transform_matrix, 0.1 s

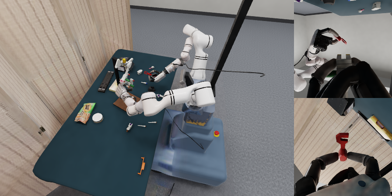R 353 -197 162, 94 -34 -7, 20 70 -68, 15, tips 14 96 114, 4 115 148, -8 77 94, -25 82 78, -43 76 77. L 461 -1 183, -39 -91 -16, 92 -40 1, 24, tips 18 96 115, 44 117 141, 34 76 79, 51 74 70, 61 81 51. Camera 133 785 1053, 15 -63 -76, -97 -24 0
right matrix: -0.283 0.200 0.938 0.353 -0.626 0.703 -0.338 -0.197 -0.727 -0.683 -0.074 0.162; gripper: 0.015; thumb: 0.014 0.096 0.114; index: 0.004 0.115 0.148; middle: -0.008 0.077 0.094; ring: -0.025 0.082 0.078; little: -0.043 0.076 0.077
left matrix: 0.073 0.918 -0.390 0.461 0.140 -0.397 -0.907 -0.001 -0.987 0.011 -0.158 0.183; gripper: 0.024; thumb: 0.018 0.096 0.115; index: 0.044 0.117 0.141; middle: 0.034 0.076 0.079; ring: 0.051 0.074 0.070; little: 0.061 0.081 0.051

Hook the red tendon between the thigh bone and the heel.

right matrix: -0.112 0.197 0.974 0.373 -0.653 0.724 -0.222 -0.147 -0.749 -0.661 0.048 0.190; gripper: 0.000; thumb: 0.014 0.096 0.115
left matrix: 0.073 0.918 -0.391 0.461 0.140 -0.398 -0.907 -0.002 -0.987 0.012 -0.157 0.183; gripper: 0.014
